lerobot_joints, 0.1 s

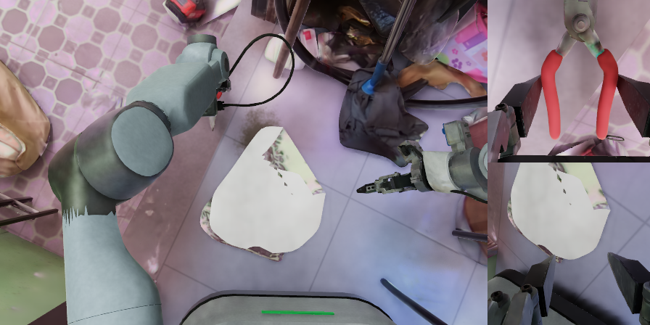R joints 14 30 -91 97 124 -42 1, 310 -162 263, -17 54 -82, 9 -82 -56, 49. L joints -10 -76 114 -43 26 -28 18, 578 215 117, 14 2 -99, -6 100 1, 63. Camera 297 136 1113, 8 -1 -100, 2 -100 2
{"right_j1.pos": 13.9, "right_j2.pos": 30.2, "right_j3.pos": -90.8, "right_j4.pos": 97.0, "right_j5.pos": 124.5, "right_j6.pos": -41.5, "right_j7.pos": 1.2, "right_grip.pos": 49, "left_j1.pos": -10.4, "left_j2.pos": -75.9, "left_j3.pos": 113.6, "left_j4.pos": -43.0, "left_j5.pos": 25.7, "left_j6.pos": -28.4, "left_j7.pos": 18.2, "left_grip.pos": 62}

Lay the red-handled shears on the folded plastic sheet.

{"right_j1.pos": 13.9, "right_j2.pos": 30.2, "right_j3.pos": -90.8, "right_j4.pos": 97.0, "right_j5.pos": 124.5, "right_j6.pos": -41.5, "right_j7.pos": 1.2, "right_grip.pos": 49, "left_j1.pos": -10.6, "left_j2.pos": -76.0, "left_j3.pos": 113.4, "left_j4.pos": -43.2, "left_j5.pos": 25.5, "left_j6.pos": -28.3, "left_j7.pos": 18.1, "left_grip.pos": 22}
